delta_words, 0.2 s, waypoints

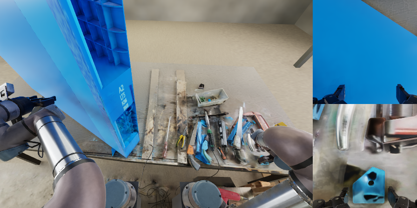R 771 978 273, 0 100 -1, 100 0 8, 70. L -542 526 449, 2 56 83, -100 0 3, 87. Camera 990, 2 78 62, 100 -2 0

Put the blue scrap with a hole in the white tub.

R right 0 tipaway 0 close 5
